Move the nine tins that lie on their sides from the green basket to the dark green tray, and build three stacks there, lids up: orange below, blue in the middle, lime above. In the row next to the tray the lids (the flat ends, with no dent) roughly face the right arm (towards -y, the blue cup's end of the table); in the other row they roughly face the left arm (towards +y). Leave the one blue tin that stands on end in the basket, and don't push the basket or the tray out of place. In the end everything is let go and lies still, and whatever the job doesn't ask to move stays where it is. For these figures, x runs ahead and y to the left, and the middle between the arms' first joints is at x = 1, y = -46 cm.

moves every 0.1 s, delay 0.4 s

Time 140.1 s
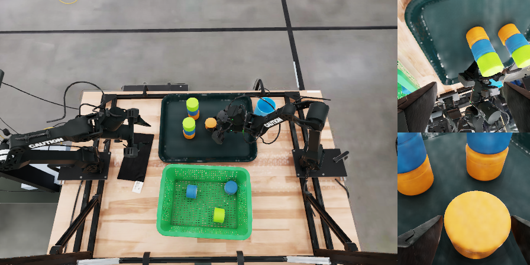C566 R509750374427559534543502590061 L449713345568569523501468595061

R507488496496500492500
R507489497496500492500
R504494498498500496500
R501498500
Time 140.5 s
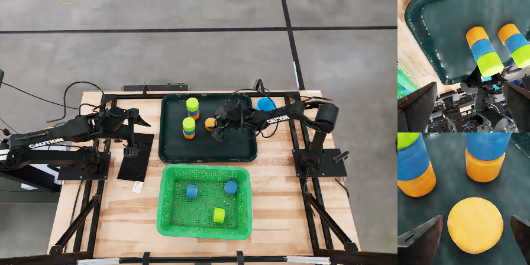C566 R511745373433567531543502590061 L449713345568569523501468595061

hold
hold
hold
hold
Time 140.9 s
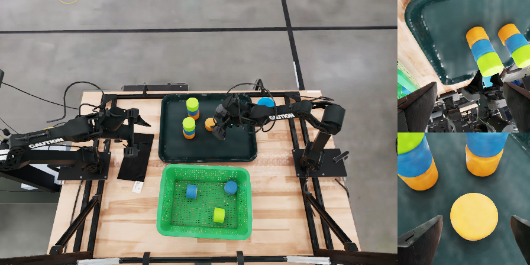C566 R513742372439574528543502590061 L449713345568569523501468595061

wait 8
R496499496500499499500
R485494485500498498500
R471487470501497497500
R460481454503496497500
R455476437504494496500
R456470423505493497500
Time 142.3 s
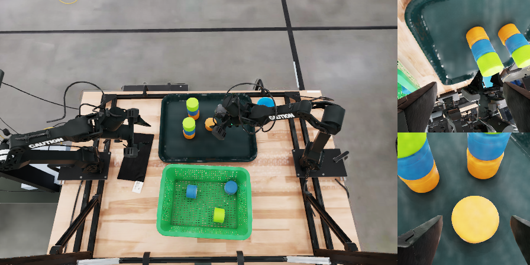C566 R512741372438574528543502590061 L449713345568569523501468595061

R463465411506493498500
R472463405507493499500
R483462404507493500500
R495464410506493501500
